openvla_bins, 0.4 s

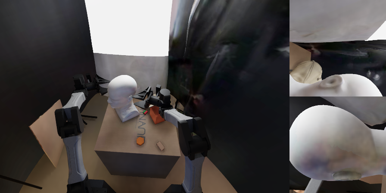R -62 27 766, -91 -28 29, 6 61 79, 73. L -244 -72 855, 87 -29 40, 8 -71 -70, 73. Camera 785, 3 -70 -71

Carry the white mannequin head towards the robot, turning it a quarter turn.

121 124 129 127 118 134 254 147 122 137 129 134 123 250
